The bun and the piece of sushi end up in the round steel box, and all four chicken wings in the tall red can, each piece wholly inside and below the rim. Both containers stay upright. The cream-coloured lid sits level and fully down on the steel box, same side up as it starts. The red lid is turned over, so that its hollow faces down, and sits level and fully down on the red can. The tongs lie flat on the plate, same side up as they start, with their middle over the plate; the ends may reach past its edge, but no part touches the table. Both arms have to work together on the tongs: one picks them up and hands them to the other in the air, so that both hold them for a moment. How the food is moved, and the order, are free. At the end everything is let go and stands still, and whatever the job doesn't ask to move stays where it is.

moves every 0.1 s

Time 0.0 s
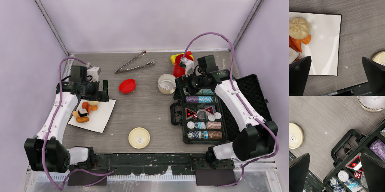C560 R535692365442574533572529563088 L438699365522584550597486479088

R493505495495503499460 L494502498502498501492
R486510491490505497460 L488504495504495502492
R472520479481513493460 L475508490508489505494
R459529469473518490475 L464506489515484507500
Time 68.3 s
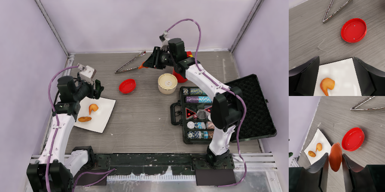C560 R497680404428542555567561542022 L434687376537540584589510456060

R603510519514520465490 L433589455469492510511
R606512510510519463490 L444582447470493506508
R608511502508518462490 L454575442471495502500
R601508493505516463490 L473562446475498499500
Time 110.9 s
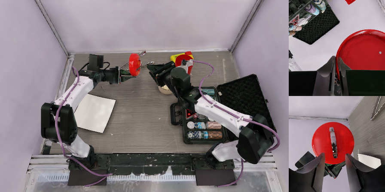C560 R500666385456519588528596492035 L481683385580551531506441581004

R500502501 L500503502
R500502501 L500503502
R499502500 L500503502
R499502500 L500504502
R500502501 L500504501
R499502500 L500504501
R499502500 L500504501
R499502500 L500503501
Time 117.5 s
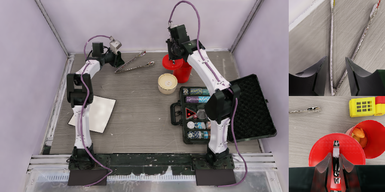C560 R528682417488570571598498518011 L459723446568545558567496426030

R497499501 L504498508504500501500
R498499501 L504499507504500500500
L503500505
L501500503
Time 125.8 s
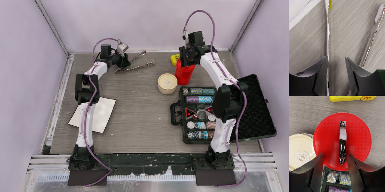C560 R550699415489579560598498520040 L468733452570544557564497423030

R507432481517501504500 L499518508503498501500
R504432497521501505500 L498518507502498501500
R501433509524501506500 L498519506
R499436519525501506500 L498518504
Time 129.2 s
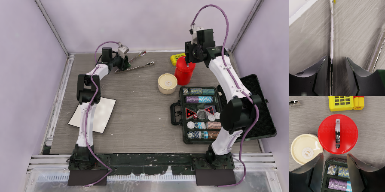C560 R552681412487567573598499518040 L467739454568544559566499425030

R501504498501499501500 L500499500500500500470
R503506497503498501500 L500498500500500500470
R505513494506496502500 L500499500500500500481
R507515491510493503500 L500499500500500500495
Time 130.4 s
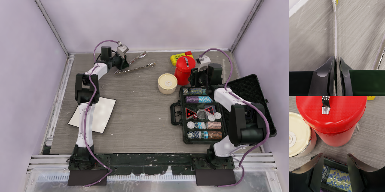C560 R559713403469549582594504533040 L467735449568548556566495425007

R491528521514494500500 L474430473507510509494
R491519522511495500500 L461436467509518515494
R490501523511496500500 L449447456509525518494
R490491522510497499500 L444457446507529519494
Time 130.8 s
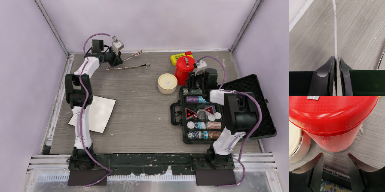C560 R558723407468546583594503534040 L456718439568554550555507417007

R490486521509497499500 L452458441507531515494
R489483522508497499500 L465452438508532511494
R490485520507497499500 L481452446509529506494
R491490518506498499500 L490454455509524502494
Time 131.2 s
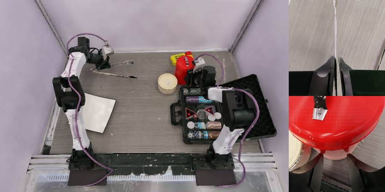C560 R556722412467544584593502536040 L443710424570563534533515407007

R492492517505498499500 L497463468508518499494
R492492516505499499500 L499470477506514497494
R494491513505499499500 L500476486505509496494
R495491509505499499500 L501478492505506496494
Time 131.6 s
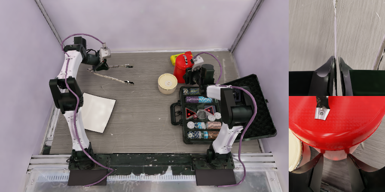C560 R555722415466543584593502536040 L442707418572563528521517404007

R496491507504499499500 L501480496504504496494
R496491507504499499500 L502480497504503496494
R496491507504499499500 L502480498504503495494
R496492506504499499500 L502480499504502495494
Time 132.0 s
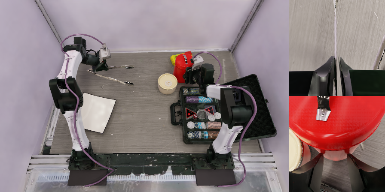C560 R555721416467543584593501536040 L442706417573563526520517404007

R497493505504499499500 L501481500504502496494
R498495503503499499500 L501485500503501497494
R499495503 L501490500
R499496502 L501497499
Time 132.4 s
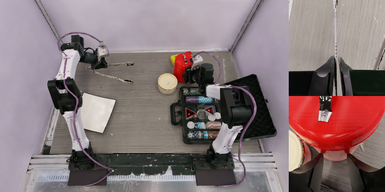C560 R554720416466542584593500537040 L442701417576559528519520404007

R499496502
R499498501 L500503500
L499504500
L499503500
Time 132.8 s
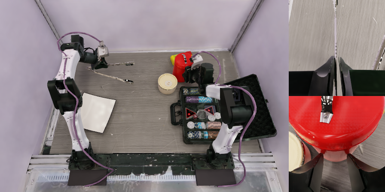C560 R554720417466541585593499537040 L443701417576559528519520404007

L499503500
L499503500
L499503500
L499503500
L500503500
R504499492 L499503500
R507497484 L499503500
R507487476 L499503500
R507477469 L499503500
R500454470 L500503500
R493441472 L500503500
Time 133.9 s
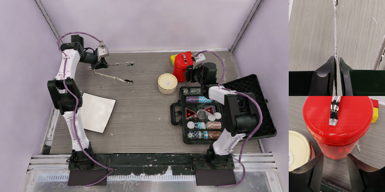C560 R554709412466537587593498537040 L443701417576559528519520404007

R477446479496495501500 L500503500
R463452488496491501500 L500503500
R442473497496484500500 L499503500
R429494501495480500500 L500502501
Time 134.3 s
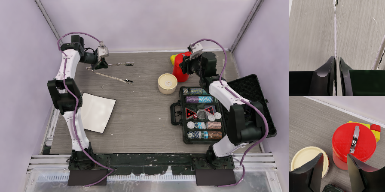C560 R541688412457531585588496547040 L443701417576559527519520404007

R418508502496476500500
R412517502496473499500
R411517496498473499494
R411509494501473500494
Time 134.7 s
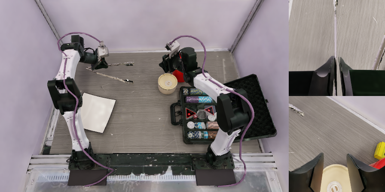C560 R513691414436531570573496568037 L443701417576559528519520404007

R411505487503473501495
R411505484504473502500
R413507478505473503500
R414508474505473503500
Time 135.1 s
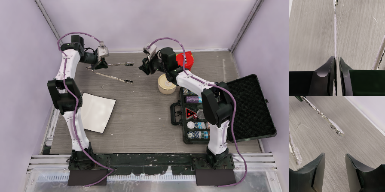C560 R484693410419527552552494585035 L442701417575560528519520404007

R423509471504475503500
R430507470504478503500
R449505474503483502500
R463504480503487502500
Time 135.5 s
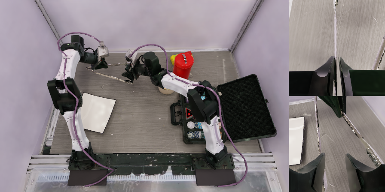C560 R462696402409523534533491594035 L442701417575560528519520404007

R479503487502491501500
R487503492501493501500
R495503495500496500500
R497503496499497500500
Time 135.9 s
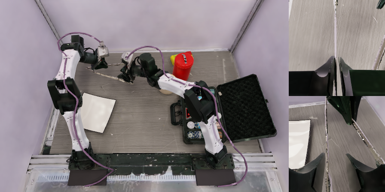C560 R458696400407522530529490595035 L442701417575560528519520404007

R499504496
R499504497
R499504497
R500504497
R500504498
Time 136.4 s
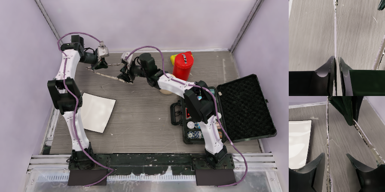C560 R457696399407521529527490596035 L442701417575560528519520404007

R500504498
R500503499
R501503500
hold
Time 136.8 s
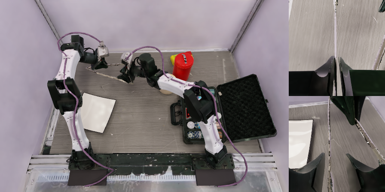C560 R457696399406521528526490596035 L442701417575559528519520404007

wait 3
R490502501500500500494
R479503502500500500494
R469507503500500500495
R463512501
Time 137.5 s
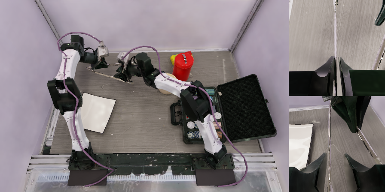C560 R451696400406520526525489596029 L442701417575559528519520404007

R471518501
R481521504497503499500
R492519506497503499500
R497515509498504500500
